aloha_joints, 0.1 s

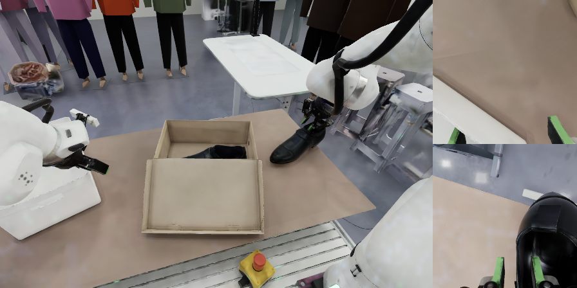R joints 21 -5 -40 -144 20 156 41, 505 -552 86, 32 9 -95, -91 -26 -33, 32. L joints -20 -16 -1 -158 -1 172 15, 465 227 103, 41 -19 -89, -52 -85 -7, 83. Camera -83 2 617, 72 -22 -66, -28 -96 1
[-0.347, -0.273, -0.010, -2.756, -0.011, 3.001, 0.254, 1.00, 0.372, -0.088, -0.693, -2.517, 0.343, 2.717, 0.722, 0.39]

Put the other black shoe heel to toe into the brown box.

[-0.347, -0.273, -0.010, -2.756, -0.011, 3.001, 0.254, 1.00, 0.385, -0.057, -0.698, -2.508, 0.396, 2.730, 0.683, 0.38]
